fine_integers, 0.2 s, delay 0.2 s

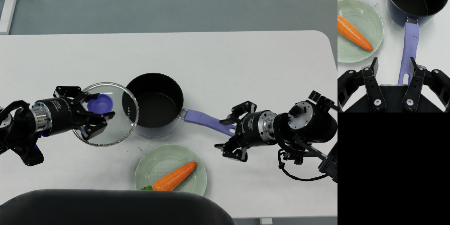R 371 -177 130, 20 50 -84, 97 -23 9, 61. L 411 109 202, 48 -60 -64, 78 62 0, 58. Camera 78 -50 924, 40 1 -91, 2 -100 0
37084,-17692,12977,-21605,-17506,-7089,6077,41072,10943,20181,10055,20761,-4732,5778

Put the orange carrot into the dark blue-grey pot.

30549,-11370,12144,-16769,-22997,-5399,6992,35470,17521,16052,10520,20672,-4941,1684
